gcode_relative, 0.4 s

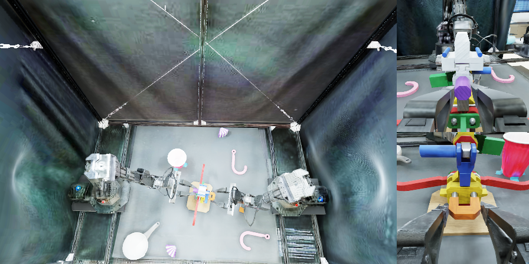R -19 -72 82, 16 96 -22, 99 -16 0, 39. L -2 21 143, -16 -99 -3, -99 16 -1, 19. Camera -219 16 1240, 44 -1 -90, 1 -100 1

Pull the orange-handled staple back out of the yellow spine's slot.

T1 G91 G1 X-0.1 Y-2.5 Z0.2 A-0.4 B0.5 C0.6 S0.0
T2 G91 G1 X-1.0 Y0.2 Z-1.1 A0.0 B0.0 C-0.3 S8.7
